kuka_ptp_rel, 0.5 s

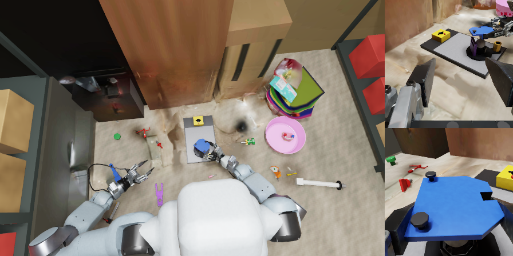R joints -63 65 -10 62 28 27 -21, 425 -42 102, 68 69 -25, 68 -72 -14, 76. L joints 82 -19 11 -85 -47 -45 24, 315 263 231, 59 -76 -29, -79 -61 0, 55. Camera 51 38 1493, 34 -2 -94, -11 -99 -1

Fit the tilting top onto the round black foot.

R: PTP_REL {A1 0.61, A2 1.06, A3 -0.19, A4 -2.80, A5 0.01, A6 1.54, A7 -0.72}
R: GRIP(61.7)
L: GRIP(54.7)
